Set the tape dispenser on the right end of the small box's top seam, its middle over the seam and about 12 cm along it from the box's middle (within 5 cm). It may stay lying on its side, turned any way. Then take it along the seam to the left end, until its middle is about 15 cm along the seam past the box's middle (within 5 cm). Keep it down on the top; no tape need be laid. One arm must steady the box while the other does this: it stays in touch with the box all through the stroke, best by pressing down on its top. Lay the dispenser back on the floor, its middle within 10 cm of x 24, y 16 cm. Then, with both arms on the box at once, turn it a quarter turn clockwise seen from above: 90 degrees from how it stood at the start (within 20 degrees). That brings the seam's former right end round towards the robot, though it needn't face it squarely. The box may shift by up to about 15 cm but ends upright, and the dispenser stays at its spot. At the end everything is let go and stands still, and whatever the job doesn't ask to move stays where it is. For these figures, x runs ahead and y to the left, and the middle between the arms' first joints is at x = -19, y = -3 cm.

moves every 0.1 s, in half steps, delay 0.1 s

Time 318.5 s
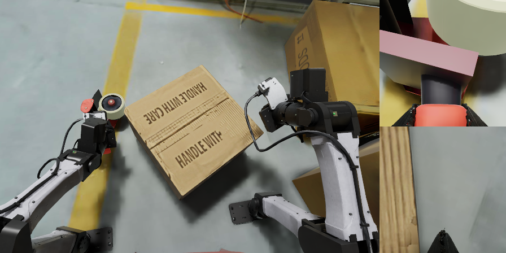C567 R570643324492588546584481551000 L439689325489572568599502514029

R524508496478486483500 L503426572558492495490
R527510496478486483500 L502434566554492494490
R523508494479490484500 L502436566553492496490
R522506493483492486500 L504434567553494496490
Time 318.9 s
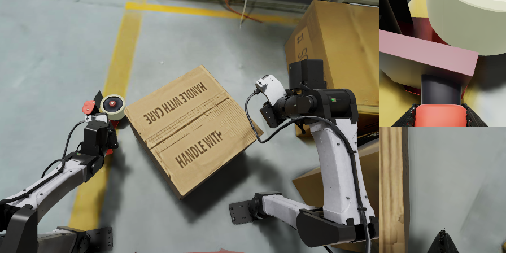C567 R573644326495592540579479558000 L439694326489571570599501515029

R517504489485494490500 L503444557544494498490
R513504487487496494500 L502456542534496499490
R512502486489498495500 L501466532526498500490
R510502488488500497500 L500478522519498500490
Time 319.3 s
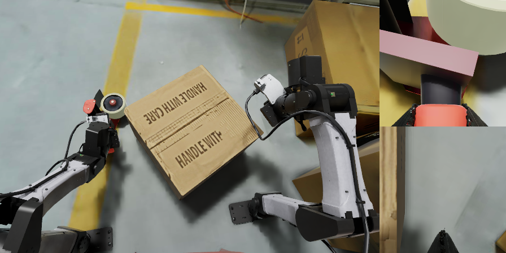C567 R574644326497593537576478561000 L439695328489568572599500515029

R510502488489500498500 L500492512513498502490
R509502489489500498500 L498506503506500502490
R509504489489500498500 L498504503506500502490
R509504489489500498500 L499504504506500502490
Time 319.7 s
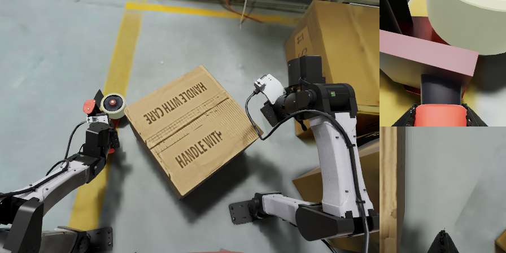C567 R574644326498593537576478561000 L439695327489568573599500515029

R509504489489500498500 L499504504506500502490
R509504489489500498500 L499504504506500502490
R509504489489500498500 L499504504506500502490
R509502489491500499500 L499504504506500502490
R505502492 L499504504506500502490
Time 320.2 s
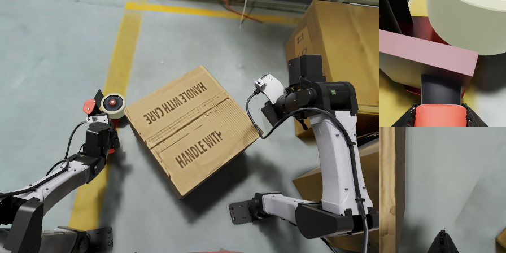C567 R575644326498594534576479561000 L439695327489568573599500515029

R502500494 L499504504506500502490
R499500497 L499504504506500502490
L499504504506500502490
L499504504506500502490
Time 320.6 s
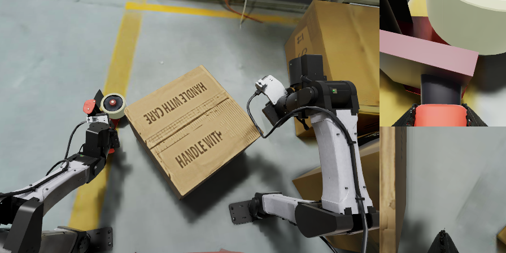C567 R575644325499594533576480562000 L439695327489568573599500515029

L499504504506500502490
L501490510511500502490
L503478514516500501490
L503478514516500501540
L503478514516500501540
L503478514516500501532
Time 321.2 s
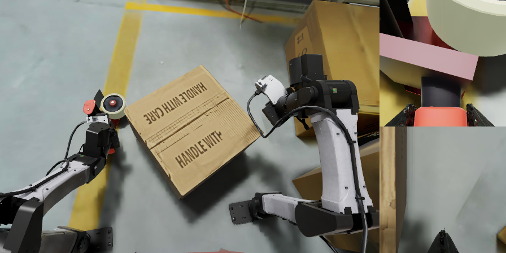C567 R575644325499595533576480562000 L439695327489568573599500515051

L503478514516500501500
L502478516515500503500
L501478517513500502500
L500480514512500500500
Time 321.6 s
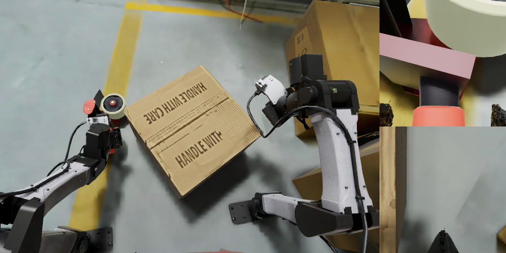C567 R575644325499595532576480562000 L439695328488566575599500516068

L501470498507500500500
L503458485502500501500
L506434468497500498500
L506418454490498493500
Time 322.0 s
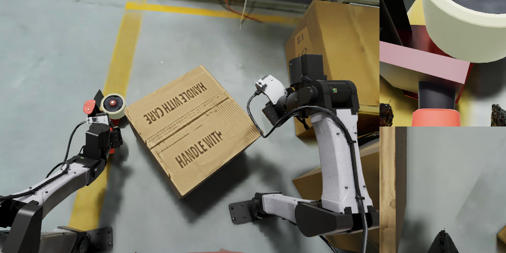C567 R575644325499595532576480562000 L440692327489564576599500515068

L506418451487496491500
R498506499498500503500 L510424456478492483500
R498512499495500508500 L516436453469490475500
R497526498488498518500 L520450455462488466500
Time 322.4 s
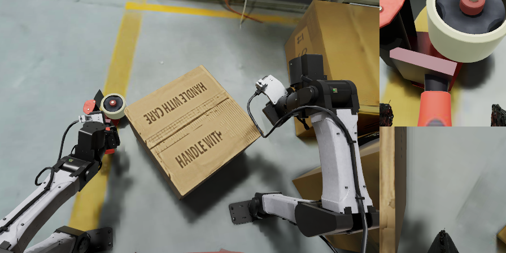C567 R576644325499595532576480561000 L441679322490568573598496518068

R492540497481496528500 L523456453460488459500
R486548493478494538500 L524464451459488457460
R478556490474494543500 L525468454457488455460
R473558487473492545500 L523474458457486455460
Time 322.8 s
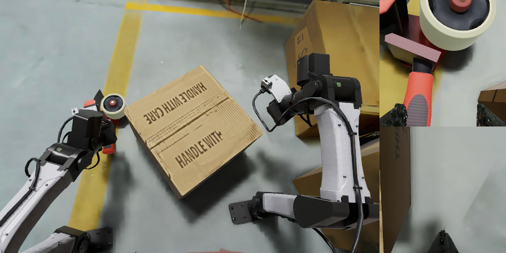C567 R578648326490596527579491560000 L445670319498578562595483524039

R471556486472492546500 L523478460456486454472
R469554485472490546500 L528482461456488454482
R469552482471492548500 L530478462456488454500
R468548479475492546500 L538476467457488453500
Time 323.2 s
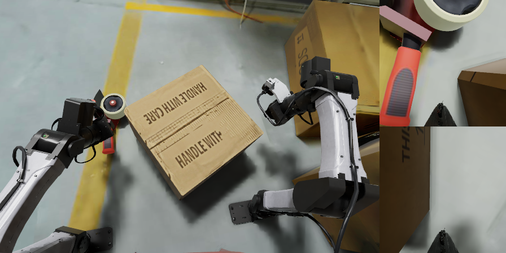C567 R578656327473595516578512561000 L447665317510586549589470535000

R468544479478492545500 L543474471457486453500
R469530478484494535500 L547482478462488459500
R470518480490494529500 L544488483467492466500
R472510481493496522500 L539492487474494474500
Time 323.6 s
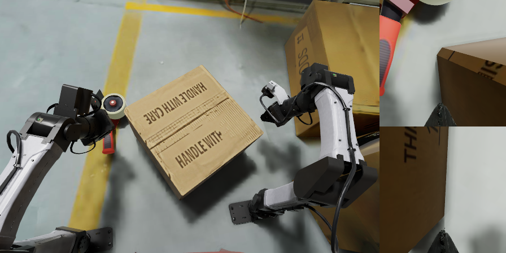C567 R577662326459591508574528561000 L452662317523590537580461546000

R474510481494496520500 L534492489478496479500
R476510482494498517500 L528490490483496482500
R479510481493498514500 L529490492487498484500
R481508485494498513500 L529492492489500488500
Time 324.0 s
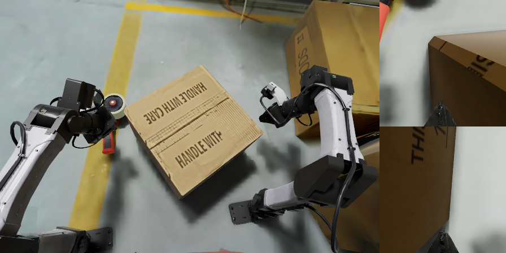C567 R576662326456589507572531562000 L455662317528591532575459551000

R481506485494500513500 L529494495490500489500
R481506485494500513500 L527494496492502490500
R481506485494500513500 L520492494492502490500
R481506485494500513500 L515490495494502491500
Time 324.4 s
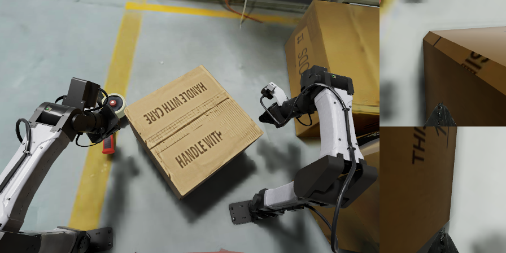C567 R576662326455589507572531562000 L458662318529591530574459553000

R481508485492500512500 L515488495495502492500
R481508485492500512500 L513488494495502492500
R481508485492500512500 L513488494495502492500
R481508485492500512500 L513488494495502492500
R481508485492500512500 L513488494495502492500
R484506487493500510500 L513488494495502492500
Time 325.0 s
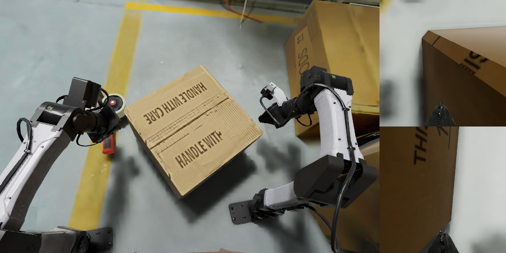C567 R575663325454589507572533562000 L458662318529591530574459553000

R488502490496500507500 L513488494495502492500
R493500493 L512488493495502492500
R494500494 L510492492494502494500
R494500494 L508496491493502496500
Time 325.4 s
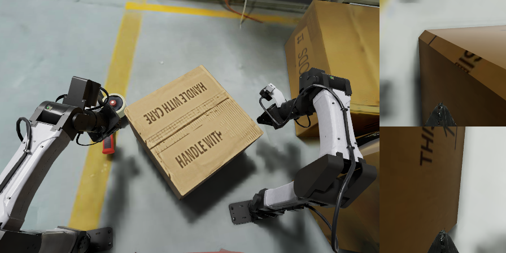C567 R574663325452587506571535561000 L459662318530590530574457553000

R495500492 L508496491493502496500
R495500492 L508496491493502496500
R495500492 L507496490493502496500
R495500492 L507496490494502494500
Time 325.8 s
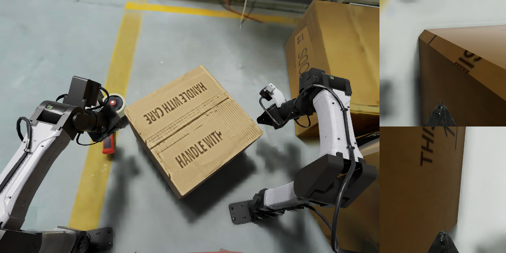C567 R574663325452587506571535561000 L459662318531590530574458553000

R495500492 L507496490496502495500
R496498495 L505496492496502495500
R496498495 L505496492495502497500
R498498496 L505496492495502497500
L505496492495502497500
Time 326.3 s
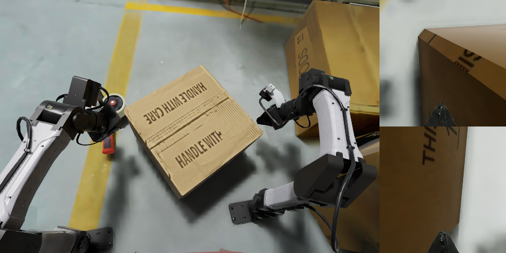C567 R573663324451587505571536561000 L459662318531590530574458553000

L505496492495502497500
L505496492495502497500
L505496492496502495500
L504498493
L503500495
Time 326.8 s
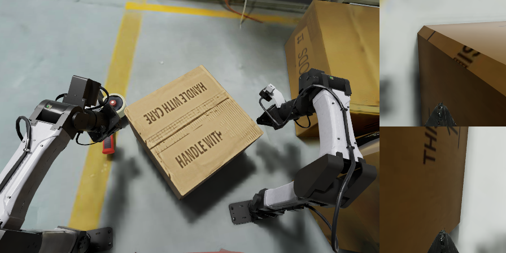C567 R573663324451587505571536561000 L460661318532590528573457553000

hold
R486498488496500502500 L513498509
R474496478493500503500 L527494520502500497500
R466496468491500503500 L538494530505502496500
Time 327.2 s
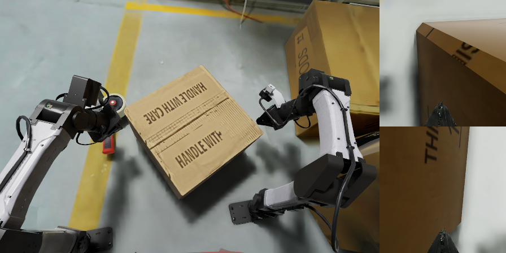C567 R573664323450587504570538560000 L461661318533590528573457553000

R457490463491500503500 L542492535506502494500
R462484456490502505500 L536488543512504493500
R467482452487506506500 L534482553515506491500
R471482445483512508500 L534480565518514490500
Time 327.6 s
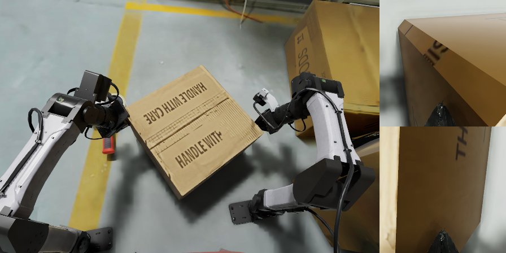C567 R568664319449586499569542559000 L466661321535590526574457551000

R463482428477518509500 L542476582523522486500
R460482412470522509500 L548478598526534486500
R455484397463526509500 L556478613531540482500
R451484389457528508500 L564480621535546480500
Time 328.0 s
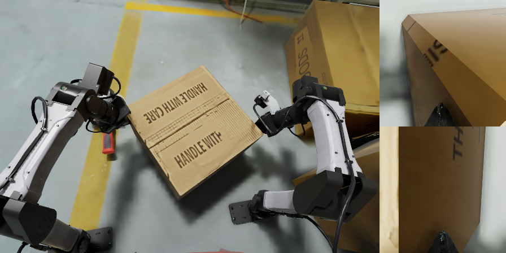C567 R568664317451587505575540554000 L466661323534592518578462550000

R446484388454528508500 L572478621537550476500
R445484390454528508500 L582476613536552474500
R443482394455530511500 L589474606535554472500
R441482397457532515500 L595472593539552473500
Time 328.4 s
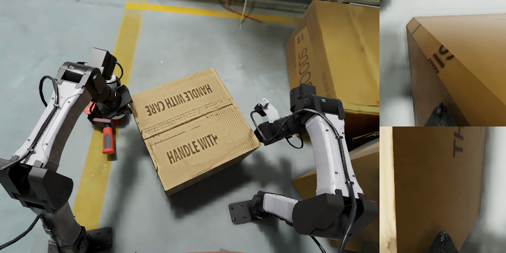C567 R566664308455589504583540539000 L466663334535593512585463538000

R440482399459532516500 L601472580542552472500
R443480415465526518500 L598470559539544473500
R447480427469520518500 L598470552537540472500
R455480444475514520500 L595470541531532470500
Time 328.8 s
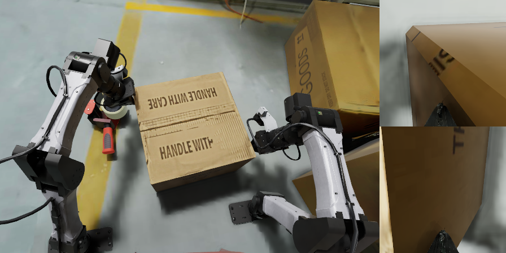C567 R563664300457590501588542523000 L468663341536592514590462522000

R460480455480508520500 L591470536529528471500
R462480459482504520500 L590470535526524471500
R462480459485502519500 L590470535526522471500
R462480459485502519500 L588470534524522470500
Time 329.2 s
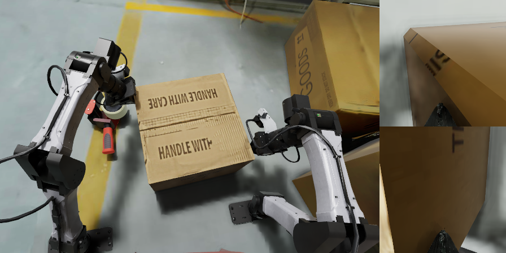C567 R562664299457590500589542518000 L469663342537592515590461518000

R464480460485500519500 L587472531524522470500
R464480460487500520500 L587472531524522470500
R464482460487500520500 L587472531524522470500
R478486471492500512500 L560478522520516480500
R489490483498500506500 L533484515517510489500
R502494494504500498500 L508492505513504499500
R514498504508502491500 L483498496510498507500
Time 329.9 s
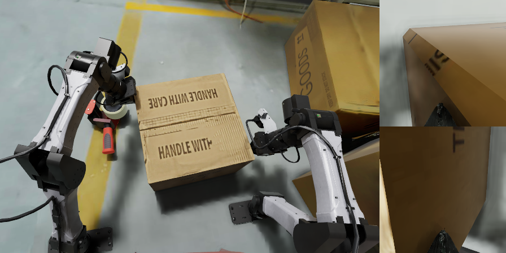C567 R562664298457590500589543517000 L469663342537592515590461518000

R526482508519504481500 L473476497520496513500
R535466509531506470500 L468450498530496520500
R537440512541508462500 L468410505543494526500
R537420520546510456500 L470380509551494528500
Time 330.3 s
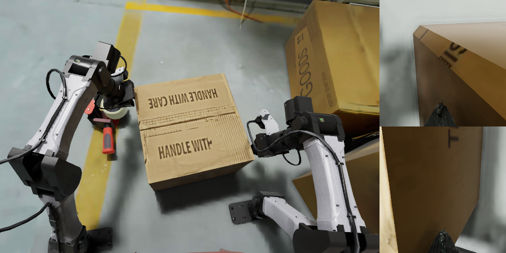C567 R563662298462592506591537520000 L467663340532593518592465518000

R534408529547508454500 L478378497552500529500
R533410534545510453500 L483386486550506530500
R527424551544504455500 L494412465542518527500
R520434568546498456500 L504438446534528525500
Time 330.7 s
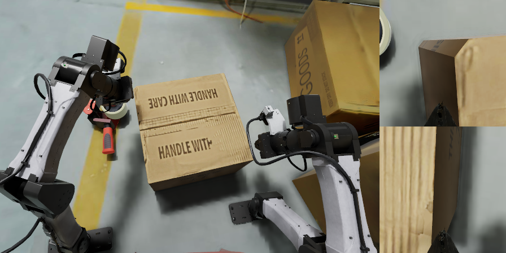C567 R564651300477594523595516528000 L467648337523591535596473509000

R509452589542488461500 L513466437525534521500
R497464610539480466500 L518478440521538519500
R497468603536484474500 L512480467520528513500
R488466609539478477500 L513480465518530512500
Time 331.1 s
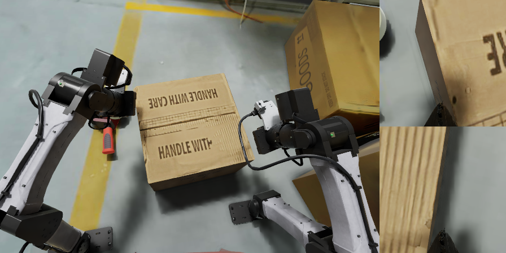C567 R563648306488595529592499539000 L471645324522591535597480491000

R481462617541470477500 L516480460518534512500
R484458602541476481500 L513482465518528509500
R478462610541470481500 L516478458518532509500
R476462613540466479500 L517480452518534509500
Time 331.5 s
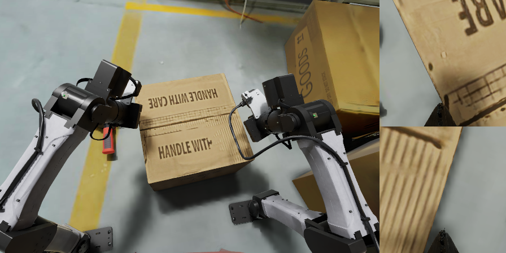C567 R560649315491594533585490552000 L474645316524591533596484475000

R481460602538474482500 L512484463516528508500
R477460609538470482500 L515486455516532508500
R475460612541466481500 L517486449513534509500
R466458626543458478500 L524490434512540510500
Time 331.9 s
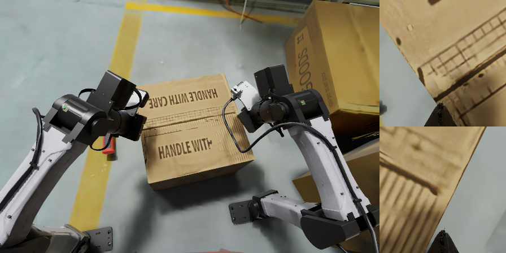C567 R557649325491593536575482564000 L478644308526591531591488460000

R461462632544454476500 L526488427512544510500
R460460634544454476500 L521492420511544512500
R460456634544452476500 L516496420510544514500
R458454635544452476500 L516498420510544514500
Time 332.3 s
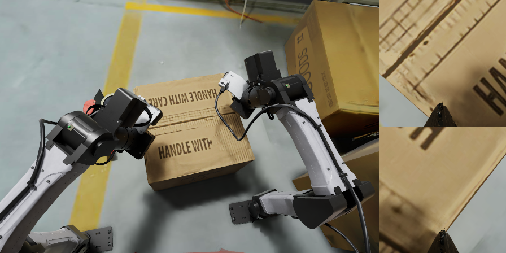C567 R551650338489591540555472578000 L484643297530591528580492440000

R456456634544452476500 L516500420509544515500
R467458602540466483500 L503500444507530512500
R468460601538466482500 L502500446507530512500
R464458606538464482500 L502502442508532513500
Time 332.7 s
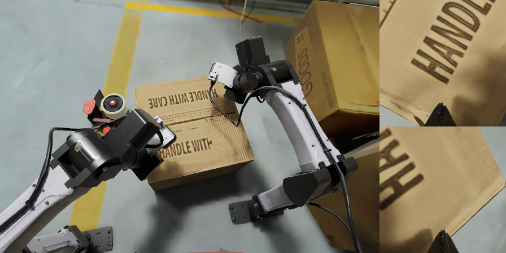C567 R546650351488588545534461586000 L490643285532592522565495425000

R467456598536472485500 L499502450507526512500
R464464603536468485500 L501500443508528513500
R461464604534464484500 L501500443508530513500
R464460596534470489500 L497500453510526511500
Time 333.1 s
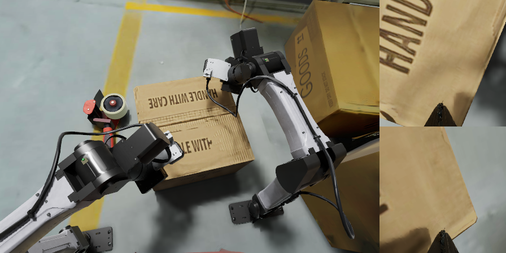C567 R543650360486587548516454587000 L493644276532593517553497415000

R461470601531468489500 L498510451506526513500
R459478600526464486500 L497520453505526518500
R463476593525470488500 L496520459506522516500
R471510574509476487500 L492544471499516523500
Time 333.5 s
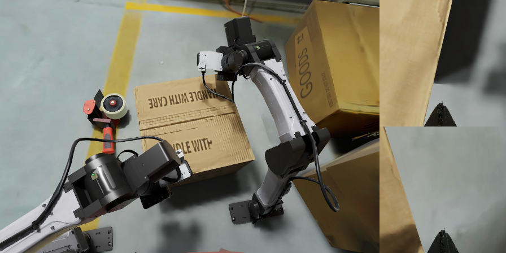C567 R537649373483584552498447585000 L497645267530595512540499408000

R483534548497480486500 L486560488496510528500
R483542544493484486500 L486570493495508530500
R492532531495490490500 L486558496497506527500
R496526521494494491500 L486548500499504521500
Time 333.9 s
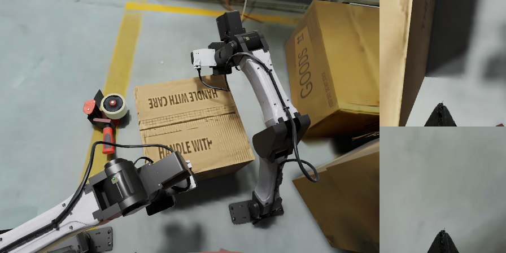C567 R534656379483587546485451586000 L497651263522597507535499406000

R499518516495498492500 L485542505500502519500
R498516518497498493500 L482544505499502521500
R501522517496500495500 L482546505499502521500
R501522517496500495500 L481540504500502519500
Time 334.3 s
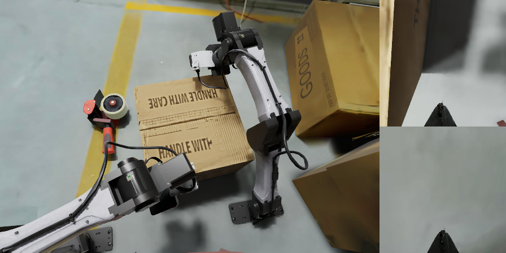C567 R534660379485591540481458589000 L498655263517598504534498406000

R500516519498502496500 L481536504501502517500
R497514519501500496500 L482532505502502516500
R498514518501502496500 L482534505501502517500
R500516519501502496500 L482534505501502517500
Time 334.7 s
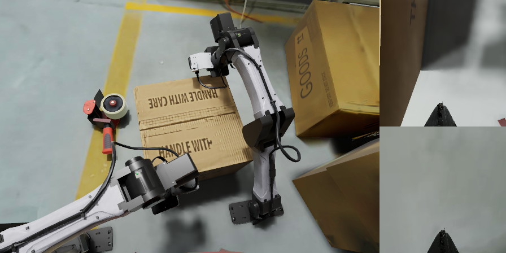C567 R534663378486593535480463591000 L497658263513599502534498406000

R500512522 L482530505502502516500
R500516522 L481524504501502513500
R500522522 L481518504502502511500
R499520523 L482518502502502511500
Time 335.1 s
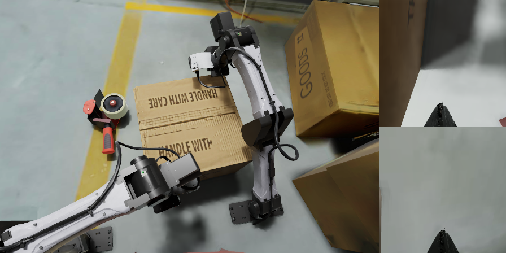C567 R534663378487593534480464591000 L498660263511599501534497406000

R499520523 L482518502502502511500
R499520523 L482518502502502511500
R499520523 L482518502502502511500
R499520523 L482518502502502511500
R499520523 L483514503503502509500
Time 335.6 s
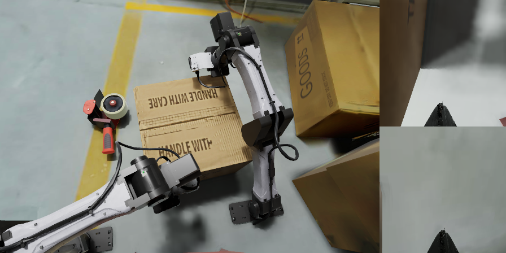C567 R534663378487593534480464591000 L497661263510600501534498406000

R499518523 L489508502503502507500
R499514523 L493504503
R500512522 L494502501
R500512522 L496502499
